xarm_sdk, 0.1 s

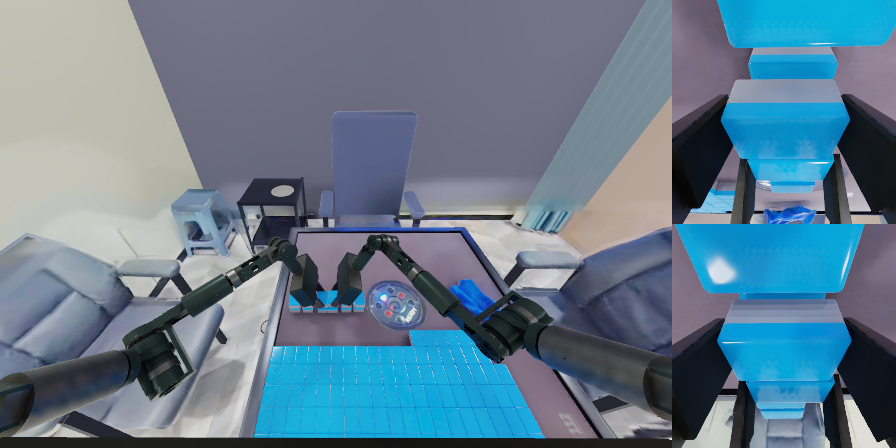R 595 5 65, 0 41 -91, -100 0 0, 51. L 592 58 64, 0 -41 -91, 100 1 0, 51. Base. Camera 101 -2 769, 80 0 -61, 0 -100 0
right.set_servo_cartesian([595.4, 5.3, 65.4, 179.9, 23.9, -89.9])
right.set_gripper_position(540)
left.set_servo_cartesian([591.9, 57.7, 63.6, 180.0, 24.2, 90.5])
left.set_gripper_position(541)
base.move(0.0, 0.0, 0.0)

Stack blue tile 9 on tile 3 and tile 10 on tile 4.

right.set_servo_cartesian([595.9, 5.3, 64.2, 179.9, 23.9, -89.9])
right.set_gripper_position(483)
left.set_servo_cartesian([594.0, 59.6, 62.3, 179.9, 24.1, 90.7])
left.set_gripper_position(480)
